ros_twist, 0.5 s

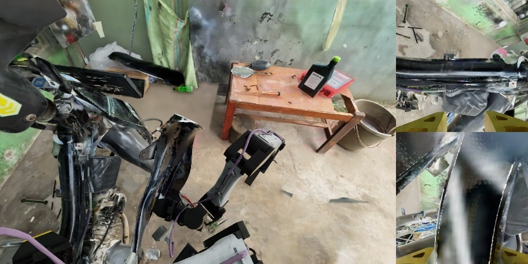R 205 199 463, 93 36 -8, 1 19 98, 35. L 187 388 783, 89 5 -46, 41 -56 72, 24. Camera -28 231 1151, 38 -45 -81, -76 -64 0

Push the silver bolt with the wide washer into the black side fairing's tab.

right_twist: {linear: {x: 0.030, y: -0.119, z: -0.033}, angular: {x: 0.19, y: 0.09, z: -0.23}}
right_gripper: {position: 0.000}
left_twist: {linear: {x: -0.008, y: -0.013, z: -0.013}, angular: {x: 0.31, y: 0.10, z: -0.25}}
left_gripper: {position: 0.024}
